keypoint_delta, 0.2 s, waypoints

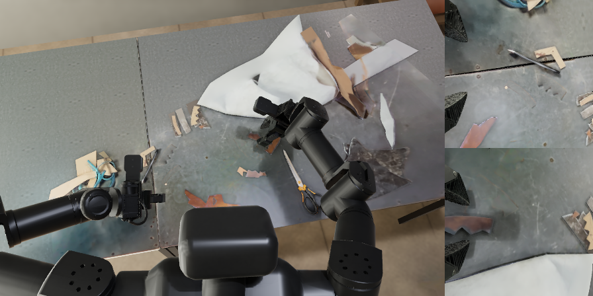R 144 1257 567, -39 91 12, 29 0 96, 51. L -246 1187 310, -1 95 30, 100 0 2, 70. Camera 1297, 0 93 38, 100 0 0

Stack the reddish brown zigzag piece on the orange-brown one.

R493518503500499505499499496 L499500501507500497498501499
